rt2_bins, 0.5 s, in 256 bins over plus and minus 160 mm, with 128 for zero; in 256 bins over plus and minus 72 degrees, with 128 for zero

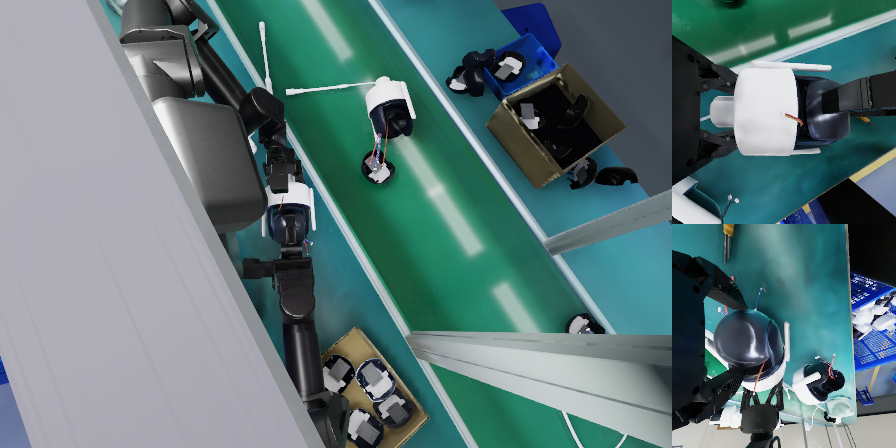R 123 76 82, 7 70 -71, 20 69 69, 102. L 143 220 47, -4 -21 -98, -98 18 0, 61. Camera 183 -213 1206, 6 23 -97, 97 -26 0

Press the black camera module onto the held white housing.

0 128 132 124 128 128 128 105 128 128 128 128 128 128 205
